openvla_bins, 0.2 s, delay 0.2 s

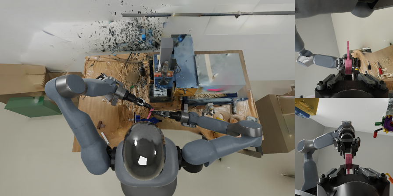R 27 88 1047, -95 -17 -26, -29 14 95, 16. L 27 63 1051, 88 44 19, -27 14 95, 19. Camera 1283, -1 -36 -93

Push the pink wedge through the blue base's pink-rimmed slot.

128 128 128 127 128 128 71 128 128 129 128 128 128 0
